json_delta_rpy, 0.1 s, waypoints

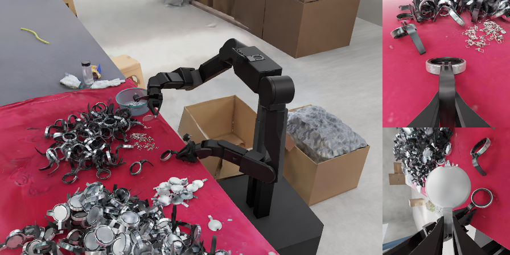R 444 -139 217, 18 85 -49, 7 -51 -86, 11. L 372 -16 29, 80 -43 -42, -47 -88 1, 16. Camera 815 1428 1233, -27 -78 -56, -94 33 0

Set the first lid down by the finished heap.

{"right": {"position": {"x": -0.8, "y": 0.5, "z": -0.8}, "rotation": {"roll": 0.3, "pitch": 0.5, "yaw": 0.6}, "grip": 0.00}, "left": {"position": {"x": 4.3, "y": 0.3, "z": 5.1}, "rotation": {"roll": -0.3, "pitch": -1.1, "yaw": 0.1}, "grip": 0.00}}
